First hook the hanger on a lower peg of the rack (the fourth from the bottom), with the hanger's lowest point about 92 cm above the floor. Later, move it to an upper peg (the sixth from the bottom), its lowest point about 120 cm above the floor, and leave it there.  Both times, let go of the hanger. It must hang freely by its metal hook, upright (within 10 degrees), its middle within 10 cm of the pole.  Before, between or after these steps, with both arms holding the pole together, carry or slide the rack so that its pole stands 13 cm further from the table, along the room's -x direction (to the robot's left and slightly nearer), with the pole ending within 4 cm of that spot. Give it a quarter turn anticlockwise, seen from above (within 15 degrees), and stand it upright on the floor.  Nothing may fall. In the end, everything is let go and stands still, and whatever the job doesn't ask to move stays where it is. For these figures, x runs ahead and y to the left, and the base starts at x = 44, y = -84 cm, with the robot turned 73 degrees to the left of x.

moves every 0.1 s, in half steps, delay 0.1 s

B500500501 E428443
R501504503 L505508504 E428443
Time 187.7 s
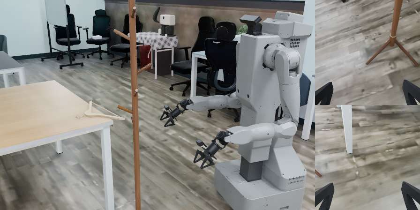C520 R505731780422560482467486593089e651703822 L556737641431563465468517593090e695702700 E499539

R502504502 L507508506 E461476
L506506505
L504506504
R497498506502496500500 L504502504498500500500
R495492510502494500500 L504496504494502499500
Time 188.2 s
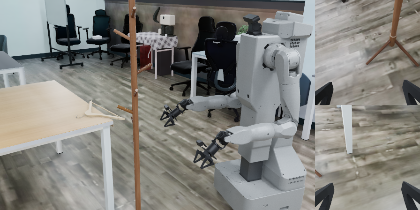C520 R505731779422560481467486593089e650702823 L556737641431563465468517593090e695702700 E486528

R488484523504488502500 L502486504486502503500
R483478533508482503500 L500472504482502504500
R478468548512474505495 L499464506475504506494
R471460558514468505495 L499458508469504507494
R466450565513462507493 L500448504461504509492
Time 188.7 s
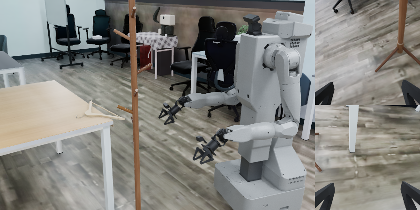C520 R502727785426560470451481585084e644699838 L554727640427551454467533588083e697702698 E486528

R462444573515458507500e434442639 L499442506459506510495
R459440577517454508493e427428642 L499440506459506510493
R459438579519452508495e426420636 L502440502459504508500
R466450567516462505500e440432607 L504468502476504504500
R464448571515460507500e439426603 L499466506475504506495
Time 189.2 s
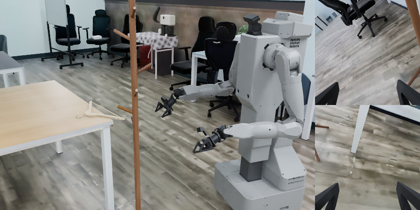C520 R496718796434560455430472566075e633688861 L553712640422527443466558574074e702701694 E486528

R471460554514472505500e456444572 L501482506484502503495
R471458558514470505500e452440568 L499468506475504506500
R469454558514462505492 L497454508467504507500
R464448569515460507492 L497436506457506510500
R455440580517462510491 L496436504459506510491
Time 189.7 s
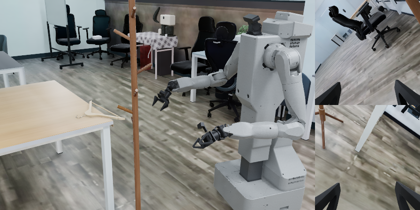C520 R492710807447563443416465541070e623675876 L553702641420509440463571560069e703700689 E486528

R458438573515460507500 L496436502457504510491
R462444569515460507493 L496436504457504510491
R460442571513462507500 L492434503457506510500
R460442569513462507493 L494436501459506510493
R456440568513462507500 L494436499457504510495
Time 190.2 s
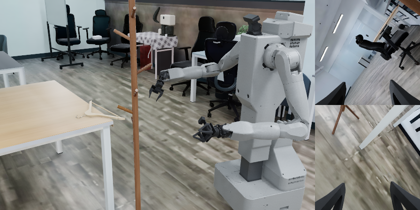C520 R485699823466568435409458503058e609660884 L552685642419479446457584532055e704698679 E486528

R459440561511464509494 L494444501461504509494
R468454543509476507500 L494472501478502504500
R470456542507478507500 L496472502480502504500
R479468528506482505500 L498486504486502501500
R477470538508480503500 L497482506484502503500
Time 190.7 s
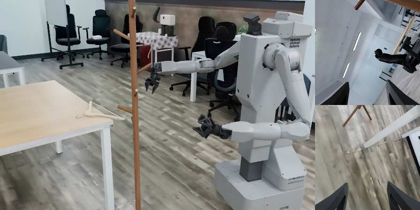C520 R478689836482573434414455474051e596651882 L550673643420460456451587510048e703695670 E486528

R474458542508472505500 L498478502484502505500
R470454544507474507494 L498478502484502503500
R469454535505478506494 L498488502490502501500
R478468522504484504500
R483480509500490502500 L500504504
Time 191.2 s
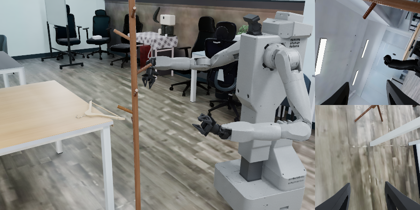C520 R474682845492577437422456455045e588646878 L550668642421453461448586502048e702693667 E486528

R492490501e492480505 L498506504
Re499484510 L500506504
R499496506 L500506504
R497488510 L500504502
R499496506 L500504502
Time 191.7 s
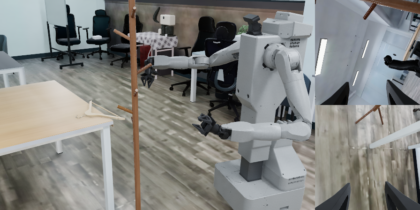C520 R473681844494577436424455453045e585643877 L550668642421453461448586502048e702693667 E486528

L500504502
L500504502
L500504502
L500504502
L500504502
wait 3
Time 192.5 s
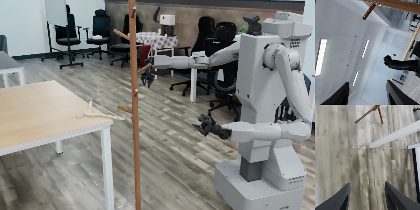C520 R473681845494577436424455453045e584643877 L550668642421453461449586502048e702693666 E486528

B504502502
B509503504
B514505505
B517506506
B519507506
B519507506
B519507506
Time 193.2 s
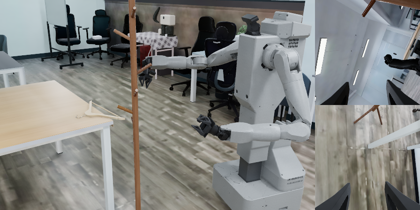C520 R468680840495577436425455452045e580643874 L548668638421453460449586501048e700693665 E486528

B519507506
B519507506
B520507506
B520507506
B520507505
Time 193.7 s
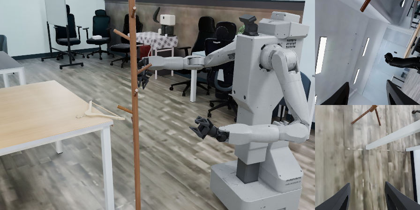C520 R462680833496577436426455451045e573643869 L545668632422453459449586500048e696693661 E486528

B520507505
B519507506
B519507506
B519507506
B519507506
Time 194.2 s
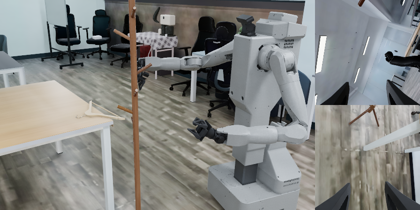C520 R455680825497577436426455450045e566643863 L542668626422453458449586500048e692693657 E486528

B519507506
B519507506
B519507506
B520507505
B520507505
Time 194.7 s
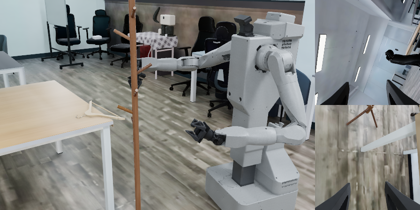C520 R450680818498577436427455449045e560643858 L539668621423453456449586499048e689693654 E486528

B520507506
B520508506
B519508506
B519507506
B519507506
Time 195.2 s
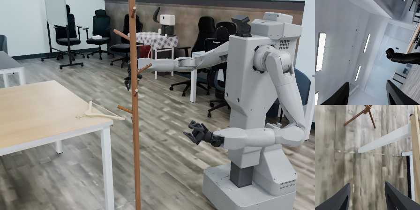C520 R444680811499577436428455447045e553643852 L536668615424453455449586498048e686693650 E486528

B519507506
B519507506
B520507505
B520507505
B520507506
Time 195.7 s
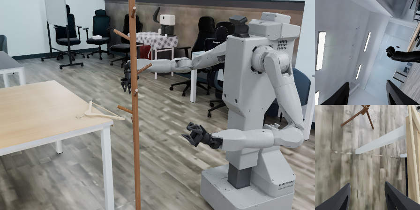C520 R438680803500577436429455446045e546643846 L533668608424453454449586497048e682693646 E486528

B520507506
B519507506
B519507506
B519507506
B519507506
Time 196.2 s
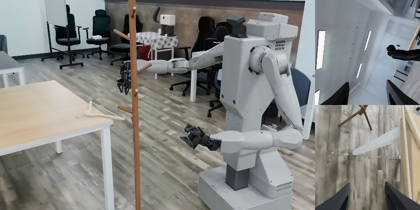C520 R433680796500577436430455445045e541643841 L531668603425453453449586496048e679693643 E486528

B519507506
B519507505
B520507505
B520507506
B520507506
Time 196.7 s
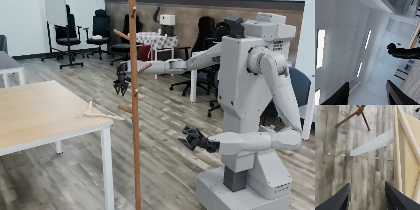C520 R427680789501577436430455444045e535643835 L528668597426453452449586496048e676693639 E486528

B520507506
B519507506
B519507506
B519507506
B519507506
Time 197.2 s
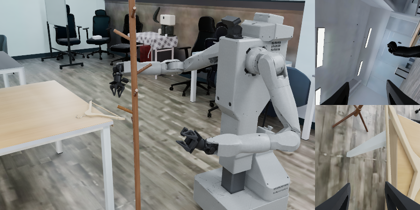C520 R421680780503577436431455443045e528643828 L526668590427453451449586495048e673693635 E486528

B520507506
B520507505
B520507505
B520507506
B519507506
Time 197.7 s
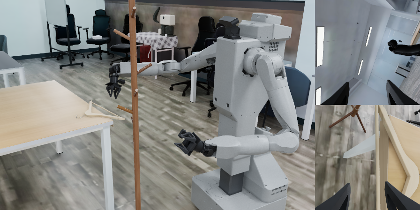C520 R417680773503577436432455442045e523643823 L524668584427453450449586494048e670693631 E486528

B514505504
B510504502
B506502501
hold
hold
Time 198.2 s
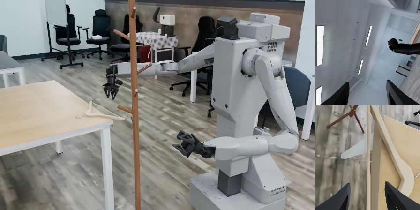C520 R413680768504577436433455442045e519643818 L522668581428453449449586494048e668693629 E486528

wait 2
R500508492
R500518485
R500536467501502502500
R504556450e501518488
R508566442500500500494
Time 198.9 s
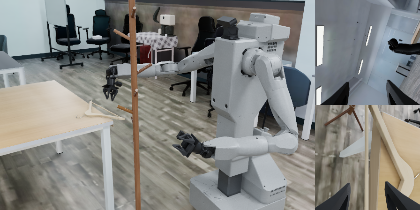C520 R412684765502577437433454442045e519645817 L522668581428453449449586494048e668693629 E486528

R508570444500500498494
R502554451500500500493
R503548455
R501536465
R501528473
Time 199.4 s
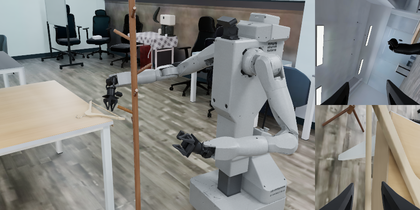C520 R414699753502578438433455441036e519650812 L522668581428453449449586494048e668693629 E486528

R501518482
R499510487
R498506493500502500464
R499502496500502500464
R499500496498500500478
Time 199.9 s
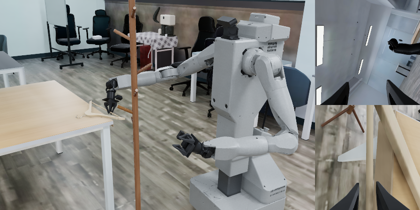C520 R414702751502578438433455441015e518652809 L522668581428453449449586494048e668693629 E486528

R498500500498500500492
R499500498500500500492
R499500498500500500492
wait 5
R504492499498500501492
R507482504
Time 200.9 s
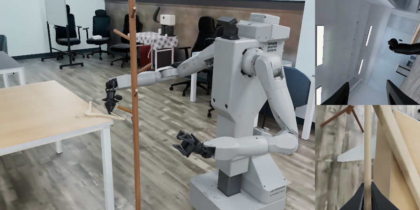C520 R414702750502578437433455441008e519652811 L522668581428453449449586494048e668693629 E486528

R513464505494500507492
R516450512493502511492
R530438505492504515492
R542438496492504516492
R555444479492504516492
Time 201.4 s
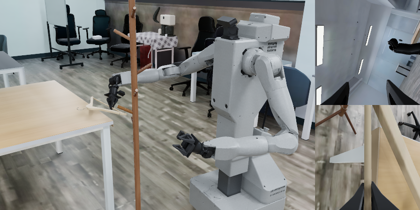C520 R418691748495573432436445445008e524650819 L522668580428453449449586494048e668693629 E486528

R545468485495502511492
R547470477495502511492
R533478484496502509492
R547466462495502513492
R534480471498504510492
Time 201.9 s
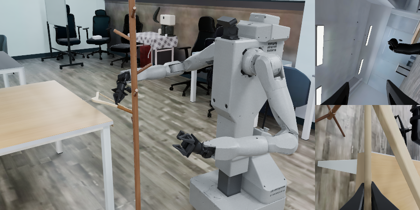C520 R428681741484568428442435452008e533646833 L522668580428453449449586494048e668693629 E486528

R553468452494502515492
R537484468498502510492
R556474448495502513492
R564464434491508518492
R587452415488506522492
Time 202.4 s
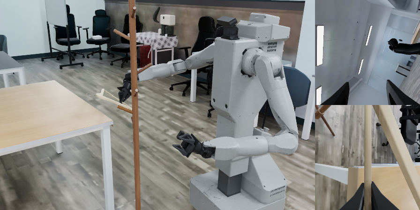C520 R438674731474562426447427458008e537645838 L522668580428453449449586494048e668693629 E486528

R594462414493504521492
R587464415493506521492
R586454412488506522492
R585448408486506523492
R585450408488506522492
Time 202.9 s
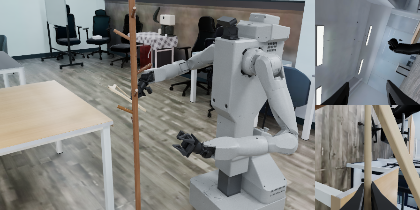C520 R458663710458549424460414467008e543648840 L522668580428453449449586494048e668693629 E486528

R585450408488506522492
R581440409486506523492
R579432408485506525492
R579434408485506525492
R581434409485506525492
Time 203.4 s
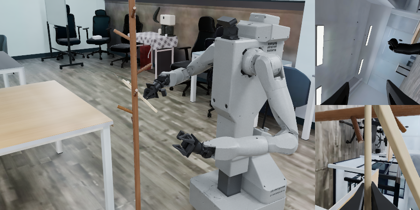C520 R478654689445534424476406476008e544661829 L522668580428453449449586494048e668693629 E486528

R579434408484508523492
R579432408484508523492
R579430408483506525492
R576430410485506525492
R574432411485506525492
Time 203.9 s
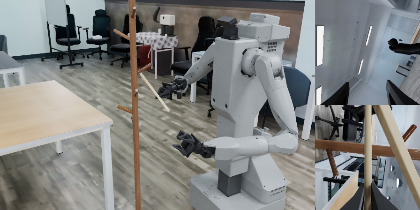C520 R500642665434513426496401486008e541676805 L522668580428453449449586494048e668693629 E486528

R558436409483508527492e514562370
R542444407482508529492e536566367
R519462400482512531492e546564365
R515478384481512534492e552556360
R492480383480514538492e551548364
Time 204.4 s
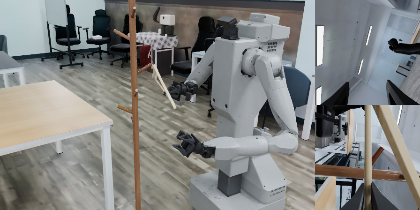C520 R508632648429493430515401496008e543686782 L522668580428453449449586494048e668693629 E486528

R475486385480514540492e549538370
R468494399483512535492e545528388
R466498415486510530492e538518405
R472500446490506516492
R483498471494504509492
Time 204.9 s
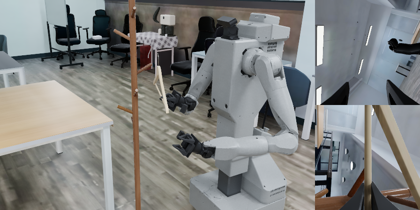C520 R503631627429466438540408505008e553693760 L522668580428453449449586494048e668693629 E486528

R490494491497502505492e517506480
R494494499e517506488
R501492502
R506500500
hold
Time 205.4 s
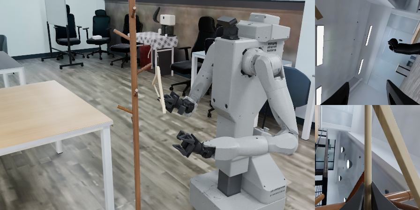C520 R500630624430462440543410507008e555694755 L522668580428453449449586494048e668693629 E486528

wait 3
R500498502
R500498502
hold
hold
R493504502
R487508503
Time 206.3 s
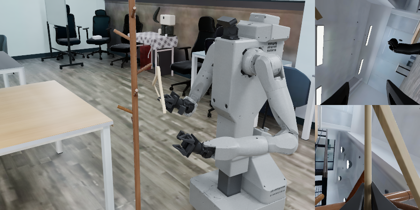C520 R500630624430462440543410507008e555694755 L522668580428453449449586494048e668693629 E486528

R469522500500498502492
R457532499e514506501
R445540498502500500492e515506498
R449542497
R460540486
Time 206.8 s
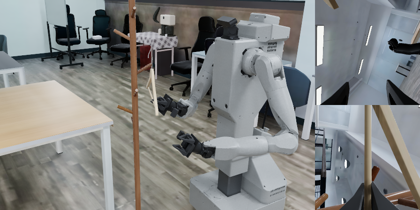C520 R490637624431460440544411508008e556694755 L522668580428453449449586494048e668693629 E486528

R455530489
R450526494
R454524493
R465528493
R474528498
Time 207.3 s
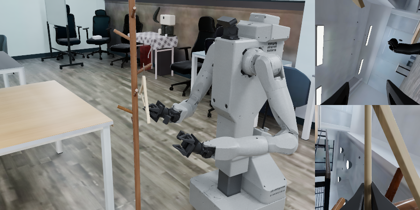C520 R480644623431461440544411508008e555694754 L522668580428453449449586494048e668693629 E486528

R481528501
R483528502
R487524501
R491518502
R498508501
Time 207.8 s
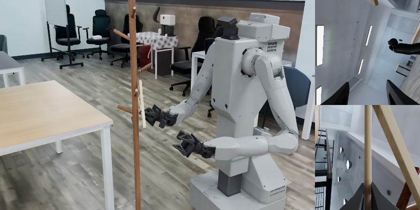C520 R476649623431460440544411508008e555694754 L522668580428453449449586494048e668693629 E486528

R500504500
hold
hold
R498502500500500500526
R500502500500500500526
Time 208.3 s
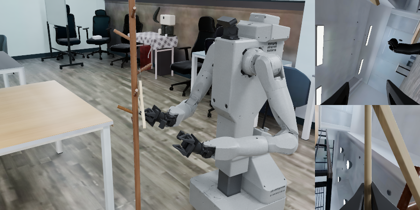C520 R476649623431460440544411508012e555694754 L522668580428453449449586494048e668693629 E486528

R500502500500500500522
R498502500502500500505
hold
hold
hold
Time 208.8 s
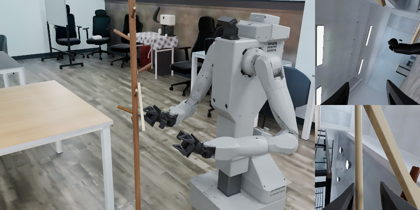C520 R477649623431460440545411508033e556694755 L522668580428453449449586494048e668693629 E486528

R505508505
R512510511
R527516525
R539528535
R546536553496498493500
R545536567493496488500
R540528586487494478506
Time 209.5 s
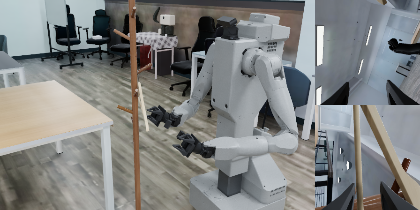C520 R486653632431460439542410512033e563697765 L522668580428453449449586494048e668693629 E486528

R530524600482492473506
R528514608477490467508
R528518610476490463506
R530516611474488463508
R529514606476488465506
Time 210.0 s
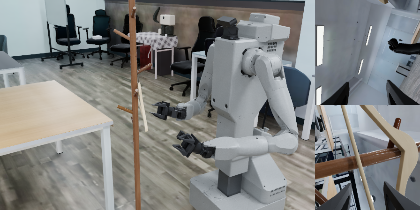C520 R490655655426467441517406531043e576699781 L522668580428453449449586494048e668693629 E486528

R521514571485492478500
R522512569485494478505
R516510543490494483505
R516500566485494480500
R516512543490494483500
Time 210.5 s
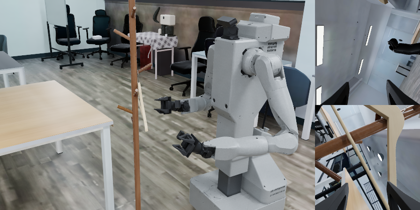C520 R494656673424473441495411546050e590698796 L522668580428453449449586494048e668693629 E486528

R513506563485494478505 L499500504
R521514565479490468505 L496498507
R517506570474490465506 L487496526
R520512552474488463500e555482537 L479496542
R516510535474488463506e544488521 L469494566
